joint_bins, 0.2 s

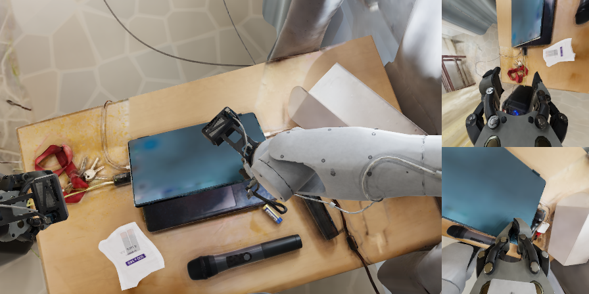R joints -147 49 139 -115 24 35 39, 409 -150 132, 29 11 -95, 49 -87 5, 0. L joints -44 -14 36 -116 33 -45 -23, 412 215 276, 32 -53 -79, -93 0 -38, 62. Camera 212 -29 1104, 24 -7 -97, -27 -96 0

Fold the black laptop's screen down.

118 126 121 120 120 130 114 0 128 128 128 128 128 128 128 131
